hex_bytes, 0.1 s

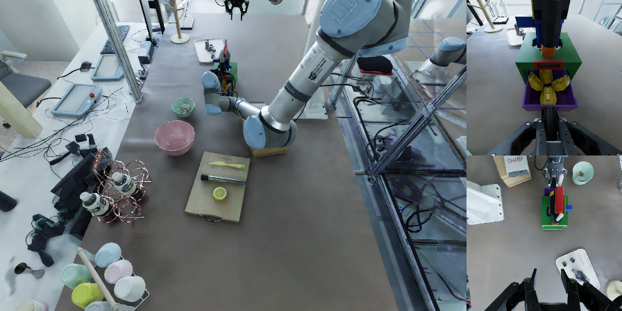R 25 661 1472, 0 100 0, -99 0 16, 54. L -72 936 1115, 11 80 59, 99 -1 -17, 23. Camera 1000, 1 81 59, 100 -1 0

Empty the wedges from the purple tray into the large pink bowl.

80080080080080080061274480175E8067FA7F3FFF
